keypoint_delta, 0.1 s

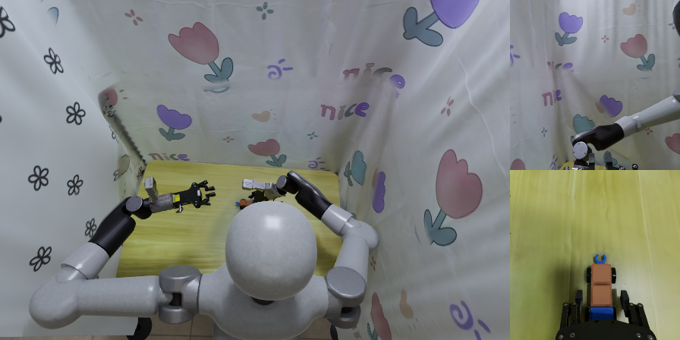R -3 1222 541, -61 79 4, 7 0 100, 55. L -140 865 423, 97 -14 19, 19 0 -98, 15. Camera 1265, 1 86 51, 100 -1 0

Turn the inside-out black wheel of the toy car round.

R502493500500499495501499504 L500500500501500495499500504
